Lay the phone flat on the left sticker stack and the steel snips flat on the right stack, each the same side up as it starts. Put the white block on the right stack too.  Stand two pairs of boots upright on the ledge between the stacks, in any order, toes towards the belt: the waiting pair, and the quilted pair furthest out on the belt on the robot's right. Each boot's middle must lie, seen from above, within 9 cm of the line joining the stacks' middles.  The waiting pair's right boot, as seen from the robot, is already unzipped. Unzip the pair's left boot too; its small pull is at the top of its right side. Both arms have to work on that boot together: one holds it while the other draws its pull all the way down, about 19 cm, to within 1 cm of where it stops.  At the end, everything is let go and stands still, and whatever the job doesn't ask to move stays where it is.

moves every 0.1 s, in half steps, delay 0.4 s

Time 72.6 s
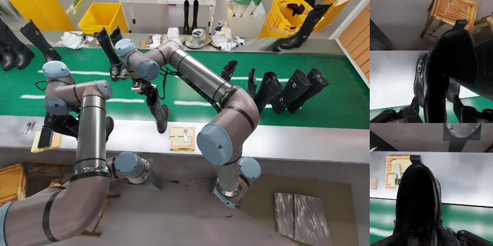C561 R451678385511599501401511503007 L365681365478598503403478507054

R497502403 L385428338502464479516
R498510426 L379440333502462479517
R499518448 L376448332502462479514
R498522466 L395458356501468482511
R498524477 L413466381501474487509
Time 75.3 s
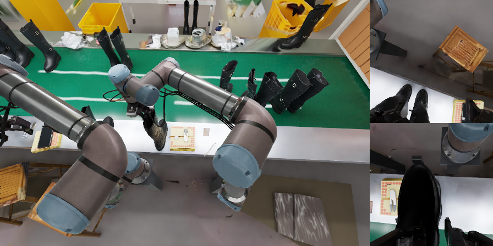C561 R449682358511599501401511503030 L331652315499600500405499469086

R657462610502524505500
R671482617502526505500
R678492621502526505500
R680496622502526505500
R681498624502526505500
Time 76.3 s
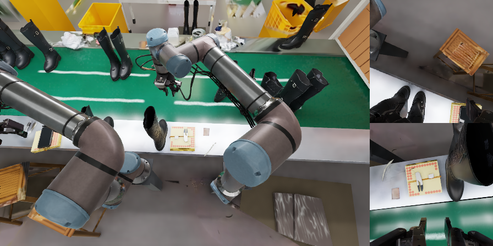C561 R485666384508600501403507522030 L328651312501600500406501467087

R684498625502526505500
R684498625502526505500
R684500625502526505500
R682500626502528505500
R682498626503528507500
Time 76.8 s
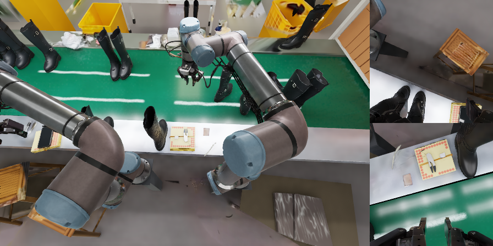C561 R512666403505600501407504535030 L328651312501600500406500467087

R682498626503528507500
R683498627503526507500
R683498627502526505500
R683500627502526505500
R679500624502526505500
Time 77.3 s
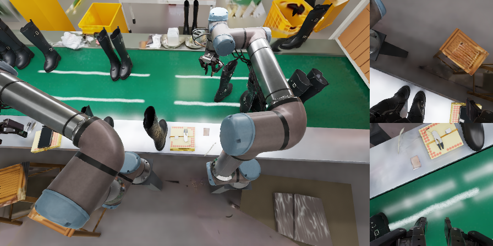C561 R539666422503600502412501548030 L328651312500600500406500467087

R673500621502524505500
R645500600502520504500
R619500581502516504500
R580498552501512502500
R549498531501508502500
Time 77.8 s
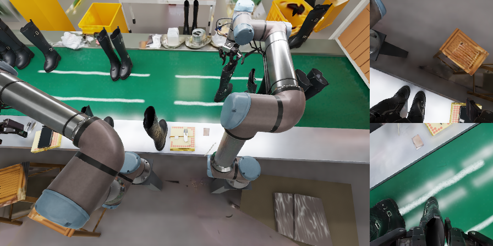C561 R566666441500600503420498560030 L328651312500600500406500467087

R525498517
R512498508
R506498504
R503498503
hold
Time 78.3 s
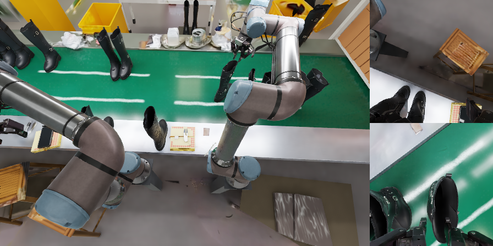C561 R583666453499600504425497566030 L328651312500600500406500467087

hold
hold
hold
hold
R497524499
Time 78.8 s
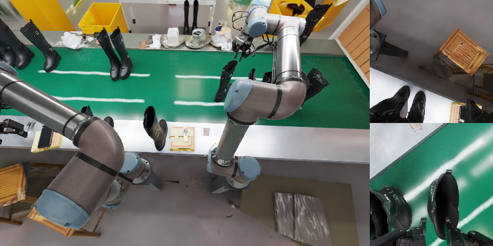C561 R584666453498600504426496567030 L328651312500600500406500467087

R497546499
R497580499
R497604499500502500500
R498608501
R496608502
R496596502
R496584502
R496562502
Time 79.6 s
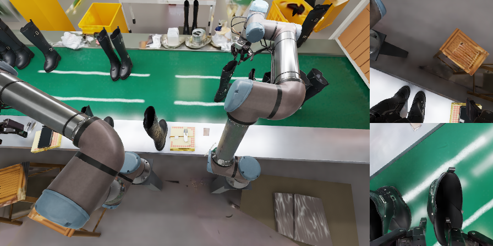C561 R584674454498600504426496567030 L328651312501600500406500467087

R496540500
R497524499500500500470
R497512499500500500470
R497508499500500500470
R497504499
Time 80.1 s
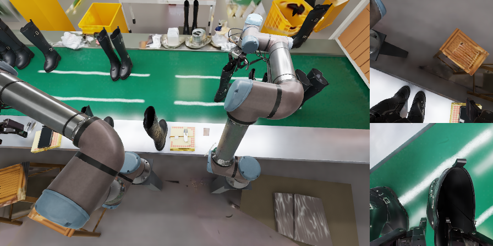C561 R584688454498600504427496568030 L328651312501600500406500467087

R497504499500500500483
R497502499500500500493
R499502498500500500493
R499500498500500500493
hold
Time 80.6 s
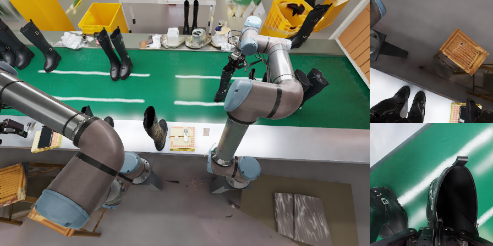C561 R584690454498600504427496568008 L328651312501600500406500467087

R499474498
R499448498
R492420497
R486396497502498499493
R457406491502494499493
R429424483502490499493
R386450474500484500493
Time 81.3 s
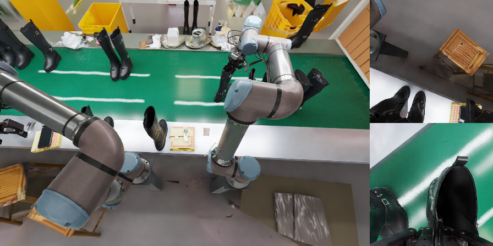C561 R583688454498600504427496568008 L328651312501600500406500467087

R351468465500480500493
R324480457500478500493
R304486453502476499493
R294492448502474499493
R289494446502472499493
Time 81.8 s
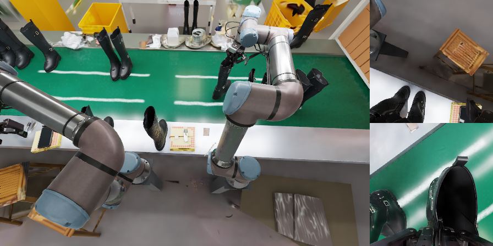C561 R575677452498600504424496565008 L328651312501600500406500467087

R287494447502472499493
R286494445502472499493
R286494445500472500493
R285496448500472500493
R285496448500472500493
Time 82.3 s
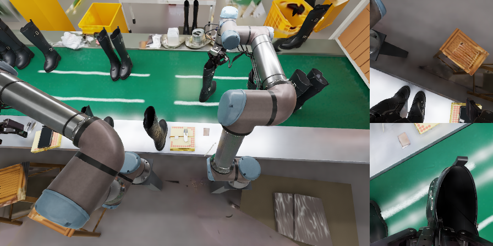C561 R546676445498600503416496555008 L328651312501600500406500467087

R285496448500474500493
R284496446502474499493
R284496446502474499493
R284496446502472499493
R284496446500472500493
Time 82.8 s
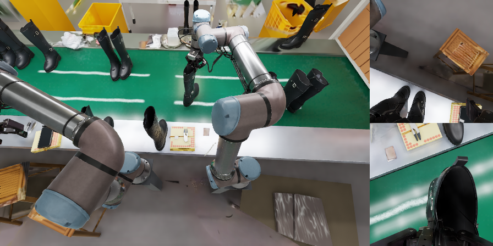C561 R513676438497600503409496542008 L328651312501600500406500467087

R286496441500472500493
R286496436500472500493
R293496421500474500493
R300498407500476500493
R317498382501478502493
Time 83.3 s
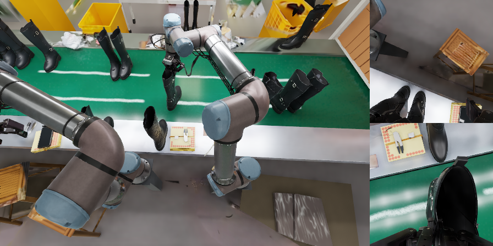C561 R481676430497600503404496529008 L328651312501600500406500467087

R334500361501480502493
R367500336503482501493
R393500316502486499493
R428502300502490499493
R456498290
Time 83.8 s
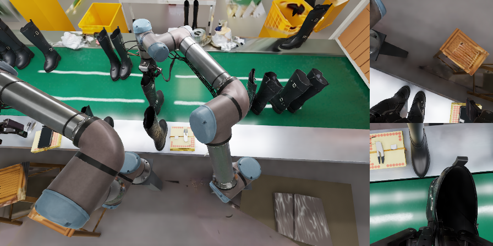C561 R450676417497600502401496516008 L328651312501600500406500467087

R477500287
R489500291
R496502316
R500506341
R500518384
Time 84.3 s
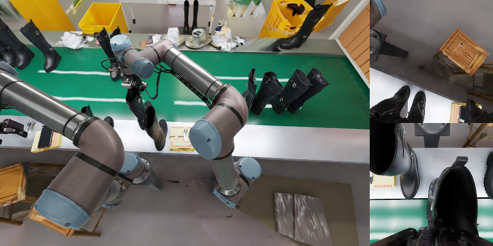C561 R435678389497600502400497509008 L328651312501600500406500467087

R500528421
R501534454
R502534475
R501524488
R500514496
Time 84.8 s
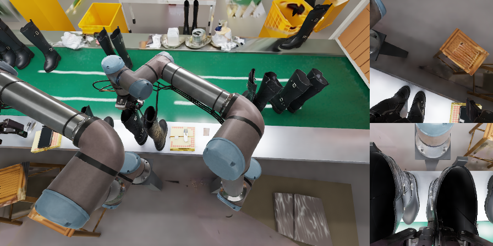C561 R433679363497600502400497508008 L328651312501600500406500467087

R499504498
hold
hold
hold
R502500499500500500521
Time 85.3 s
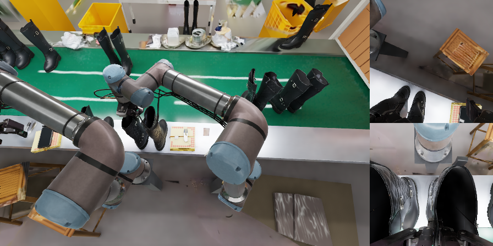C561 R434684359497600502400497508008 L328651312501600500406500467087

R502498499500500500521
R502500499500500500521
R502500499500500500521
R502476499500500500511
R502454499
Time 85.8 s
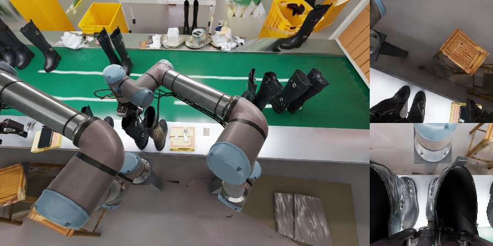C561 R433684359497600503400496508008 L328651312501600500406500467087

R504412500
R508376503
R529360522499500503525
R553354540499500503525
R575370561498500501540
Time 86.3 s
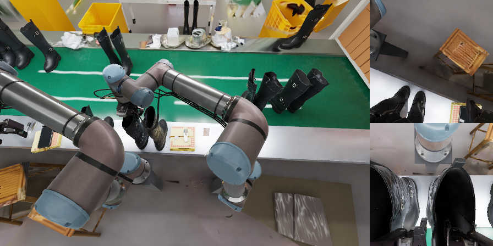C561 R434683359497600502400497508029 L328651312501600500406500467087

R589386572498500501540
R580414568500500500540
R570436559500500500534
R548458540500500500523
R529474527500500500519
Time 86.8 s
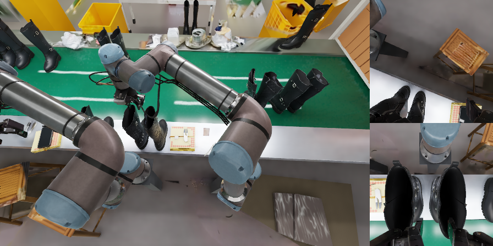C561 R438666361496600502400496508041 L328651312501600500406500467087

R517484514500500500510
R508490508
R504492505
R503494503
R501494502
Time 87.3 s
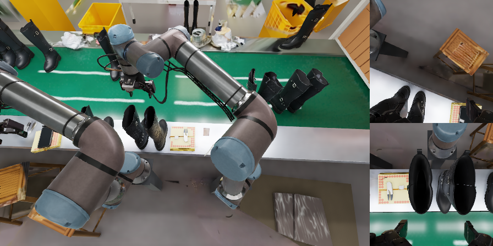C561 R448655370497600501400497508087 L328651312501600500406500467087

R501496502
hold
hold
hold
hold
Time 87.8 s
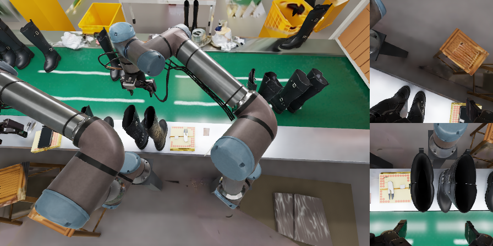C561 R449654371497600501400497508088 L328651312501600500406500467087

hold
hold
hold
hold
hold
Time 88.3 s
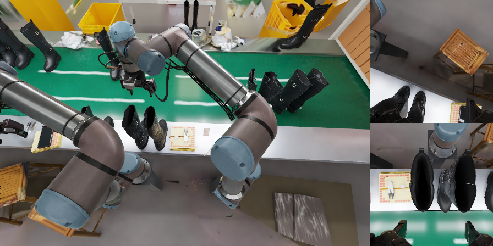C561 R449654371497600502400496508088 L328651312501600500406500467087

hold
hold
hold
hold
hold
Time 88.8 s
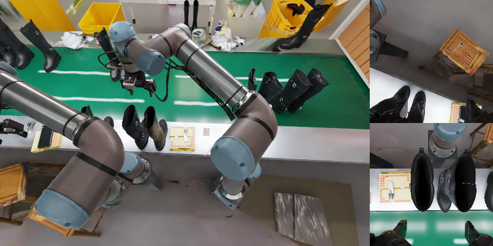C561 R449654371497600502400496508088 L328651312501600500406500467087

hold
hold
hold
hold
hold
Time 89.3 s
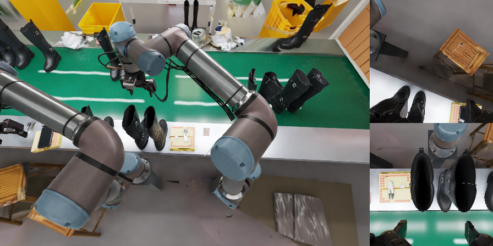C561 R449654371497600502400496508087 L328651312501600500406500467087

done
